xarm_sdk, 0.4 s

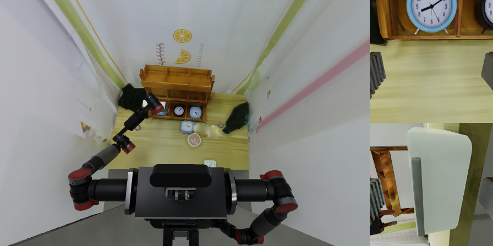R 84 -187 22, 100 1 -10, -10 0 -100, 69. L 474 160 184, 16 -2 -99, -9 -100 0, 70. Camera 28 -3 1267, 32 -1 -95, 0 -100 1
right.set_servo_cartesian([84.4, -186.6, 22.4, -95.6, 0.2, -89.7])
right.set_gripper_position(840)
left.set_servo_cartesian([473.6, 159.7, 184.2, 180.0, -9.1, -5.2])
left.set_gripper_position(850)

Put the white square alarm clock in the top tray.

right.set_servo_cartesian([99.5, -185.5, 22.6, -96.0, 0.1, -89.7])
right.set_gripper_position(850)
left.set_servo_cartesian([473.5, 159.7, 184.0, 180.0, -9.1, -5.2])
